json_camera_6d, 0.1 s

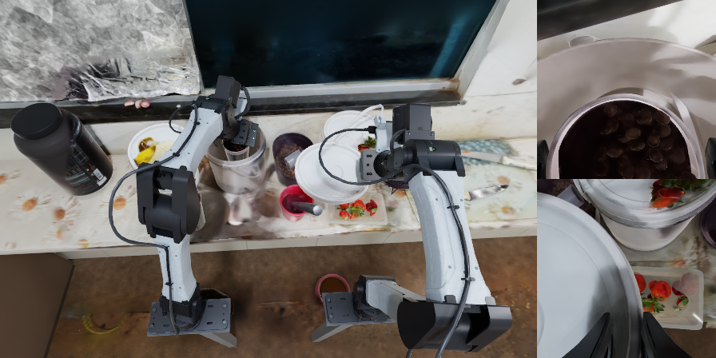R 241 -27 704, -10 3 99, 99 1 10, 20. L -98 -131 892, 10 9 99, 98 18 -12, 98. Camera 836, -1 -54 -84
{"right": {"position": [0.241, -0.027, 0.704], "rotation": [0.005, -1.000, 0.029, 0.995, 0.008, 0.100], "gripper": 0.020}, "left": {"position": [-0.098, -0.131, 0.892], "rotation": [0.185, -0.980, 0.074, 0.977, 0.175, -0.117], "gripper": 0.098}}

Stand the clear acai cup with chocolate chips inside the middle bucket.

{"right": {"position": [0.241, -0.027, 0.704], "rotation": [0.005, -1.000, 0.030, 0.995, 0.008, 0.100], "gripper": 0.000}, "left": {"position": [-0.100, -0.109, 0.898], "rotation": [0.203, -0.967, 0.154, 0.975, 0.185, -0.122], "gripper": 0.098}}
